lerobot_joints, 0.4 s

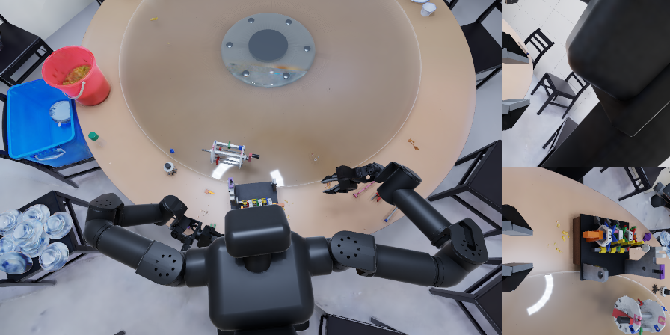R joints -85 -106 106 -124 -32 0 60, 259 -312 221, 0 64 -76, 100 0 0, 33. L joints -86 63 -146 -114 -36 -51 24, 62 108 180, -43 -89 -13, -55 38 -74, 43. Camera 10 4 1258, 33 -1 -94, -9 -100 -2
{"right_j1.pos": -84.9, "right_j2.pos": -106.0, "right_j3.pos": 106.4, "right_j4.pos": -124.1, "right_j5.pos": -32.2, "right_j6.pos": -0.3, "right_j7.pos": 60.1, "right_grip.pos": 31, "left_j1.pos": -85.5, "left_j2.pos": 63.1, "left_j3.pos": -145.6, "left_j4.pos": -114.2, "left_j5.pos": -36.3, "left_j6.pos": -50.6, "left_j7.pos": 24.3, "left_grip.pos": 40}

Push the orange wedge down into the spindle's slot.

{"right_j1.pos": -84.9, "right_j2.pos": -106.0, "right_j3.pos": 106.4, "right_j4.pos": -124.1, "right_j5.pos": -32.2, "right_j6.pos": -0.3, "right_j7.pos": 60.1, "right_grip.pos": 32, "left_j1.pos": -83.6, "left_j2.pos": 64.6, "left_j3.pos": -148.4, "left_j4.pos": -113.5, "left_j5.pos": -21.6, "left_j6.pos": -48.3, "left_j7.pos": 24.0, "left_grip.pos": 41}
